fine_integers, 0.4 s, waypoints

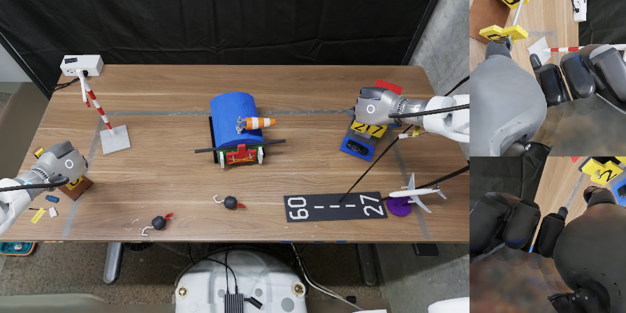R 566 -339 224, 75 -41 -52, -49 -87 -3, 32, tips -82 -142 224, -78 -182 224, -38 -138 130, -17 -140 127, 0 -150 119. L 429 471 170, 46 63 -63, 83 -56 4, 33, tips -57 149 219, -57 192 220, -22 148 125, -2 150 121, 15 159 110. Camera 22 35 869, 53 -1 -85, -2 -100 0
56569,-33865,22378,24674,-6759,14015,3227,-8181,-14187,22352,-7823,-18212,22402,-3839,-13755,12973,-1688,-13974,12723,-29,-14955,11894,42944,47105,16972,-22357,-12096,-10993,3332,-5746,14885,21946,-5680,19171,22014,-2210,14848,12493,-179,15048,12127,1503,15869,11041

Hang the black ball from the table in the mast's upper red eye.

56391,-33762,22154,24723,-6746,13963,3504,-8133,-14272,22334,-7797,-18143,22388,-3839,-13756,12973,-1688,-13972,12725,-31,-14967,11885,42609,47695,17102,-22201,-12118,-10995,3568,-5738,14902,21942,-5678,19165,22013,-2208,14844,12500,-179,15047,12130,1503,15870,11041
